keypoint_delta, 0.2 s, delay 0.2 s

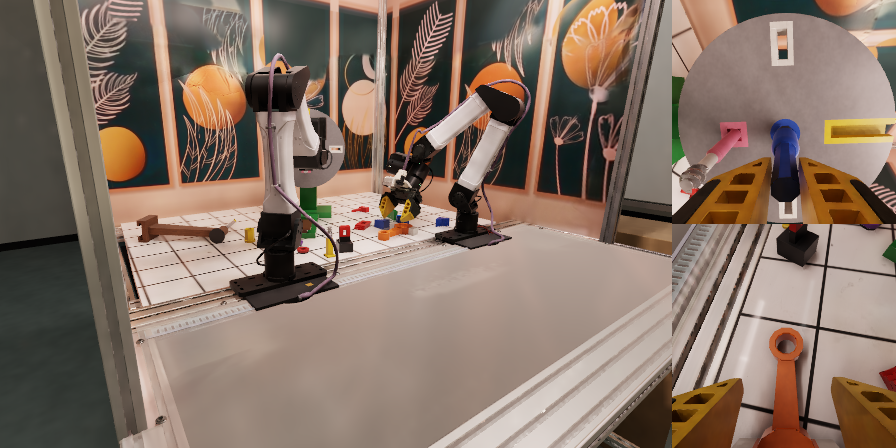R 173 267 1066, -50 70 -51, -72 -1 70, 59. L -99 83 1167, -28 0 96, 4 -100 1, 16. Camera 328, 0 26 96, 100 0 0

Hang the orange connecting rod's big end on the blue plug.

R500500500503500497497500503 L501500514502504500502495501
